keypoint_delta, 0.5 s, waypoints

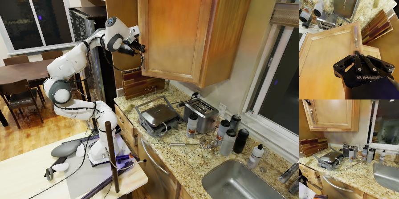R -47 390 1225, 47 66 59, -78 1 62, 0. Camera 1085, 0 54 84, 100 0 0

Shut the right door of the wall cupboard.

R535498588516499485519499489
